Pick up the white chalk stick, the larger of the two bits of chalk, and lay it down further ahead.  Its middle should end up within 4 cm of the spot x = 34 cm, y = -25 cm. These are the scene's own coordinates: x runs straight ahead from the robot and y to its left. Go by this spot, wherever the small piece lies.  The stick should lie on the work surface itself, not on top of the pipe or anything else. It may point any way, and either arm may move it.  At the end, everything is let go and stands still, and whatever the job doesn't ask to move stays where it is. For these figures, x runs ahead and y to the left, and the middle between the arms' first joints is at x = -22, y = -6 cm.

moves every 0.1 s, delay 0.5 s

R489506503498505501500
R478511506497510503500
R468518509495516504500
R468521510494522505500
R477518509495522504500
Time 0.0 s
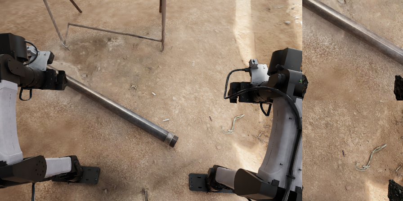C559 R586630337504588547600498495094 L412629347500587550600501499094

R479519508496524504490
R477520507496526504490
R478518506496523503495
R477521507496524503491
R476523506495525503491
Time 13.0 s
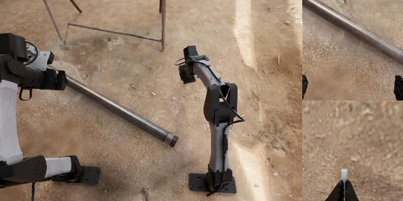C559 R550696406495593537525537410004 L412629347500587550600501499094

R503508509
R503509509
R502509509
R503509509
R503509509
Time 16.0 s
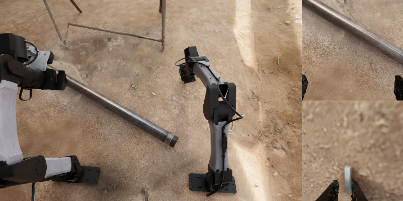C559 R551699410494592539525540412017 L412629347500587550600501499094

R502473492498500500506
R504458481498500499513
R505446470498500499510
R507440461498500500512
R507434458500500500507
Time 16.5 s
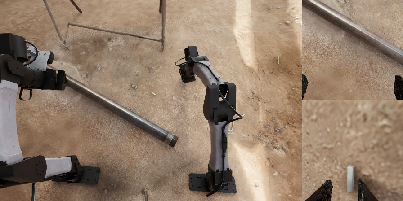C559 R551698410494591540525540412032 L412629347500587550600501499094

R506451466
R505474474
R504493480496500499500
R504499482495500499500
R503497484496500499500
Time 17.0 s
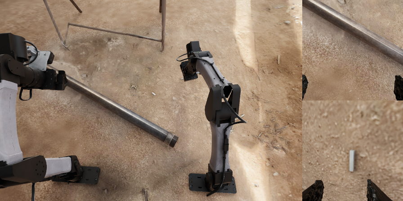C559 R552686406494592539525540412051 L412629347500587550600501499094

R503495486497500499500
R503495486
R503494486
R503494487
R503494487
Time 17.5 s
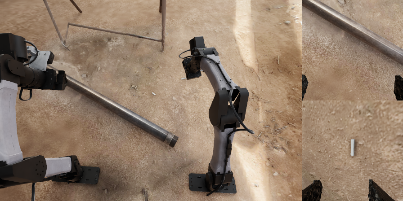C559 R552678402494591541525541412052 L412629347500587550600501499094

R503494487
R503494487
R503494487
R503494487
R503494487
R503494487
R503493488
R502491492
R501490496
R501492498
R501494498
R501494499
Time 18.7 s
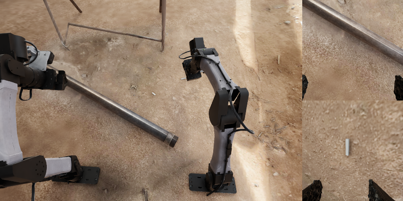C559 R552679400494592538526538411052 L412629347500587550600501499094

R501494499
R501494499
R501494499
R501494499
R501494499
R501494499
R501494499
R501495499
R501496500
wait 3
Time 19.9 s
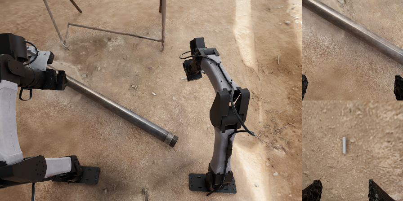C559 R553677399494592538526538411052 L412629347500587550600501499094

hold
hold
hold
hold
hold
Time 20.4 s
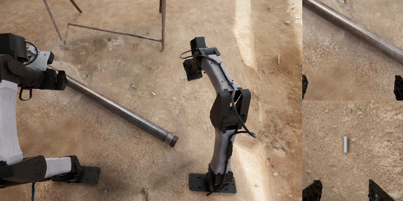C559 R553676399494592538526539411052 L412629347500587550600501499094

done
